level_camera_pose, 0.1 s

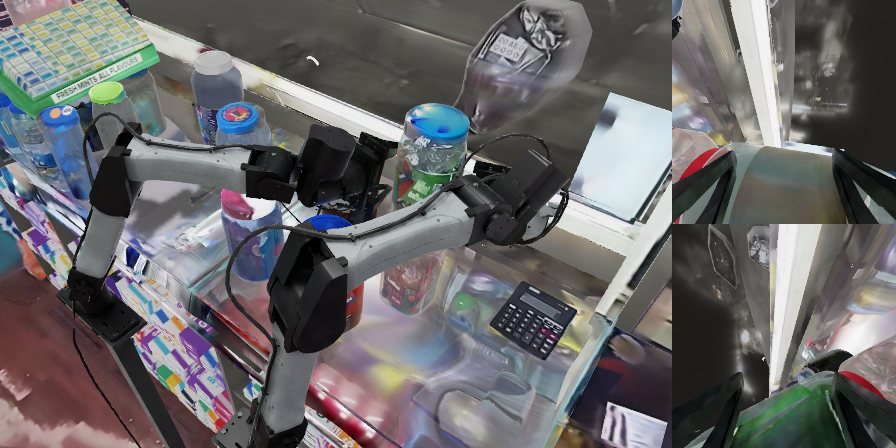R 248 544 646, 10 45 89, -19 89 -42, 76. L 99 538 709, 75 24 62, 18 -97 17, 83. Camera 852, 0 69 72, 100 0 0
R562636412510545589481589458076 L525635427575524562518403517083

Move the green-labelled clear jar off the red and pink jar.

R558636413510544589477588459075 L527633427573521565512402518083
